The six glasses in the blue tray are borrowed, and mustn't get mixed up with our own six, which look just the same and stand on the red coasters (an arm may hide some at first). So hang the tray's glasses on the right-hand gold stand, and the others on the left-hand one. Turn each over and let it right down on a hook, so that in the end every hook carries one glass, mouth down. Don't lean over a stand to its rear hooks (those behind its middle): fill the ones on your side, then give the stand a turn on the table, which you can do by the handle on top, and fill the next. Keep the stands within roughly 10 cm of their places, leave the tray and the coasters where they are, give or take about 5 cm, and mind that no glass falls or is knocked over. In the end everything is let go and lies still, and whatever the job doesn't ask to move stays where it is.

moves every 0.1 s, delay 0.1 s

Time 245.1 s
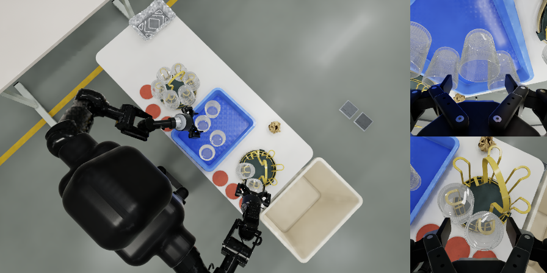C583 R555794237525580555405510528078e509716156 L495819306551585514526500403087e394736309

R503460514491483486500e512464510
R503474505493490491500e505476505
R501489501497496496500e502490502
R501498499
hold
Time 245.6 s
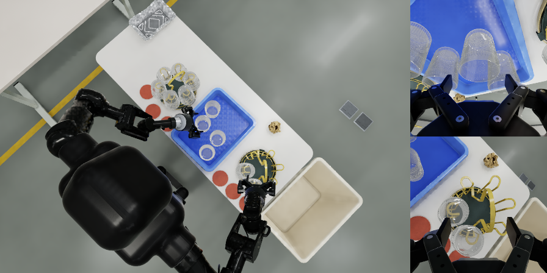C583 R556780243526582552404527506078e514703160 L495819306551585514526500403087e394736309

hold
hold
R502501501e501502501
R506505502e503505503
R510511504e506510506
R514515507500499499500e509513510
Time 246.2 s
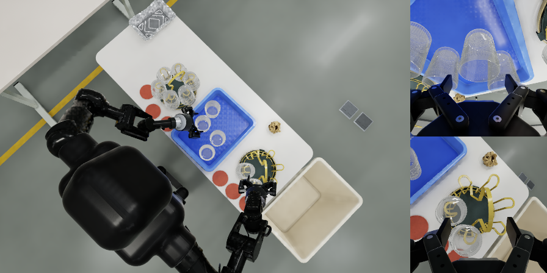C583 R558782243526582551404527506078e515704161 L495819306551585514526500403087e394736309

R515517511499498497500e512513513
R514516513498497497500e513511516
R513513514498496497500e513508517
R512509512498497497500e510505515
R507506508499498498500e507503510
